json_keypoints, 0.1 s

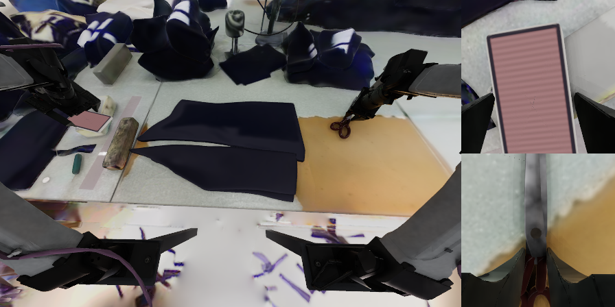R 504 -505 18, 45 -31 -84, -57 -82 0, 23. L 449 585 71, 21 67 -71, 92 -38 -9, 87. Camera 104 1 451, 44 1 -90, 2 -100 -1
{"right": {"points": [449.8, -467.1, 118.1, 516.3, -486.9, 17.8, 491.3, -522.5, 17.7]}, "left": {"points": [424.3, 504.4, 156.3, 498.5, 564.7, 66.1, 400.1, 605.6, 76.0]}}

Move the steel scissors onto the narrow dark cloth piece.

{"right": {"points": [449.8, -467.1, 118.1, 509.6, -496.5, 17.8, 498.1, -512.9, 17.7]}, "left": {"points": [421.8, 500.0, 153.3, 492.6, 565.5, 64.1, 389.8, 595.1, 68.5]}}
